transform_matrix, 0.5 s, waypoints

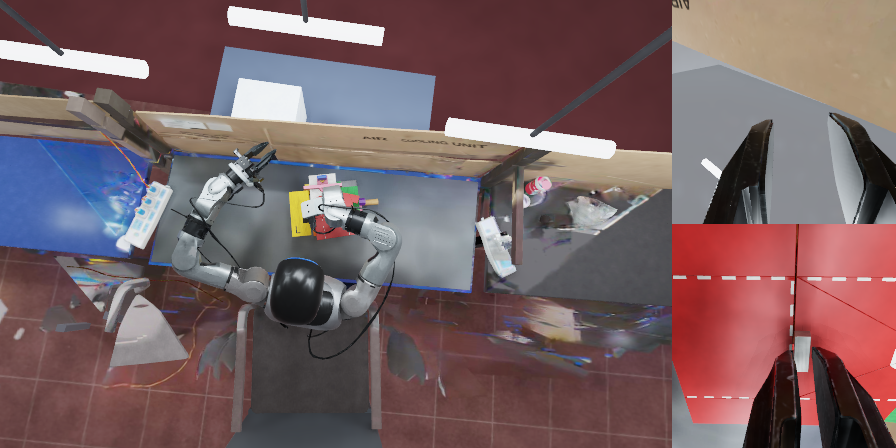R 254 -37 167, -6 -2 -100, 95 30 -7, 8. L 372 155 333, 78 -62 -5, 61 79 -7, 25. Camera 55 -72 1270, 15 2 -99, 15 -99 0
right matrix: -0.303 0.951 -0.062 0.254 0.953 0.302 -0.023 -0.037 -0.003 -0.066 -0.998 0.167; gripper: 0.008
left matrix: -0.085 0.615 0.784 0.372 -0.024 0.785 -0.618 0.155 -0.996 -0.072 -0.052 0.333; gripper: 0.025

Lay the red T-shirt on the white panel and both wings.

right matrix: -0.263 0.965 -0.012 0.262 0.965 0.263 -0.006 -0.014 -0.003 -0.013 -1.000 0.170; gripper: 0.000
left matrix: -0.085 0.615 0.784 0.372 -0.024 0.786 -0.618 0.155 -0.996 -0.071 -0.052 0.333; gripper: 0.027
